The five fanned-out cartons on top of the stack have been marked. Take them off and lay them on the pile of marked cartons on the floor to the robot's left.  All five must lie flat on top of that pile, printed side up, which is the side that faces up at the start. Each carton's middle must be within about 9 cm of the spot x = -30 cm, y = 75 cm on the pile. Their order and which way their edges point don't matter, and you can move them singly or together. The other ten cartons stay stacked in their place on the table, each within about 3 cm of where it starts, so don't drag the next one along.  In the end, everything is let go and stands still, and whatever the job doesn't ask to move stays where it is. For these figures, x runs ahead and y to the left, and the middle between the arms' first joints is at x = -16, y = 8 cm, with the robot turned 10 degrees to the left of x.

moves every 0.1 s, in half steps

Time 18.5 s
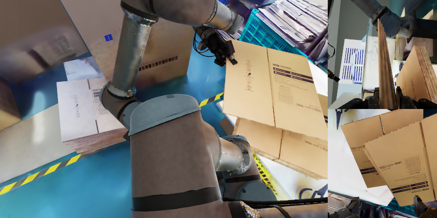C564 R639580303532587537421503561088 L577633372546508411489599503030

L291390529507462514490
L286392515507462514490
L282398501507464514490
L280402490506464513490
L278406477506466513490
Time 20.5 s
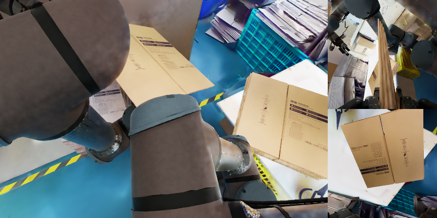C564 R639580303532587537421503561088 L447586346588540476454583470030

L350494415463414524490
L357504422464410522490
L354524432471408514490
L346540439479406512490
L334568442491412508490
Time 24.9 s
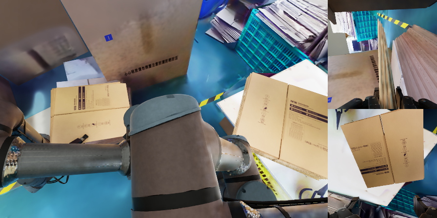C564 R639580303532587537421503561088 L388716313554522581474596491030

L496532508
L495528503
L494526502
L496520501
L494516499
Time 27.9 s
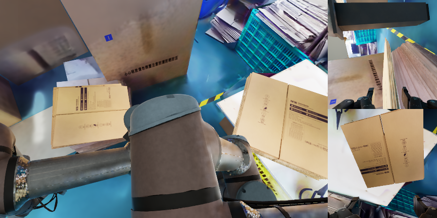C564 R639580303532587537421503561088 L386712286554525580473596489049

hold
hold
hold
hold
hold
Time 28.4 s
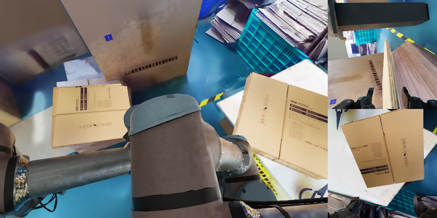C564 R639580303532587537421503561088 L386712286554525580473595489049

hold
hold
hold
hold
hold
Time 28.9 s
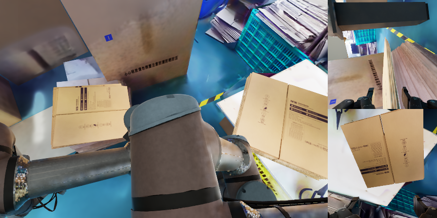C564 R639580303532587537421503561088 L386712287554525580473595489049

hold
hold
hold
hold
hold
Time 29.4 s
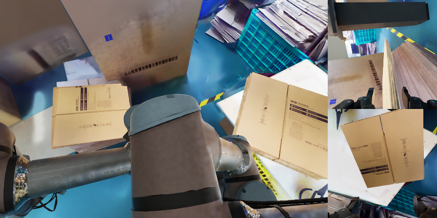C564 R639580303532587537421503561088 L386712287554525580473595489049

done
